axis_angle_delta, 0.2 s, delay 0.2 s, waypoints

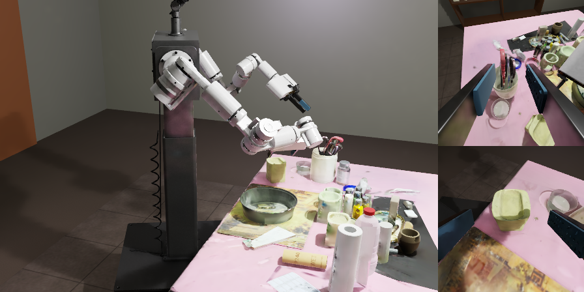R 430 -76 149, -11 73 -67, 99 14 0, 94. L 545 18 320, 63 -51 -59, -63 -78 0, 36. Base. Camera 38 -2029 905, 6 94 -34, 100 -7 0

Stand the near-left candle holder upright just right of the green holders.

right position: 0.1 1.0 -2.0; rotation: -0.25 0.82 -0.52 0.2; gripper: 9.4
left position: 0.0 -0.1 0.0; rotation: -0.37 0.42 0.83 0.3; gripper: 3.6
base: 0.0 0.0 0.1
